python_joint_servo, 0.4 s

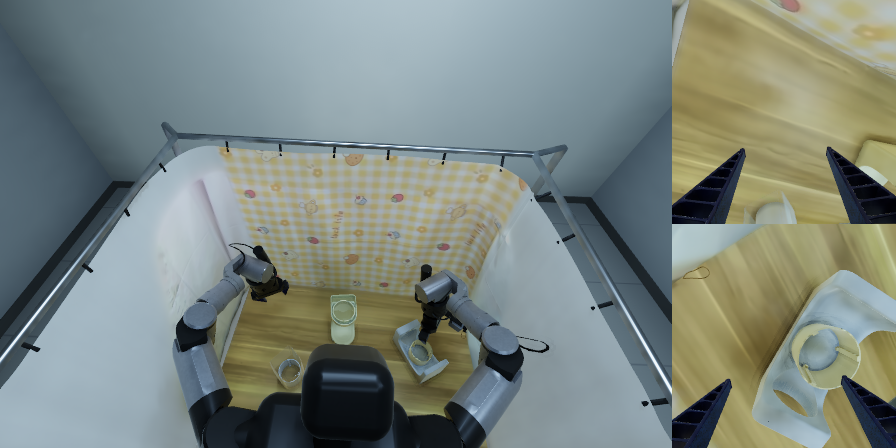R joints -79 -66 79 -76 -90 83 60, 403 -354 155, -15 -21 -97, -86 50 2, 102. L joints -84 57 -84 -60 101 63 46, 519 258 157, 19 -9 -98, 35 -93 15, 80. Camera -60 -7 1278, 66 2 -75, 4 -100 1
right.servo_j([-1.383, -1.156, 1.375, -1.331, -1.564, 1.448, 1.045])
right.gripper.move(0.102)
left.servo_j([-1.468, 0.989, -1.465, -1.054, 1.769, 1.100, 0.809])
left.gripper.move(0.080)

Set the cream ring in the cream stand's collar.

right.servo_j([-1.399, -1.220, 1.374, -1.566, -1.537, 1.457, 1.223])
right.gripper.move(0.103)
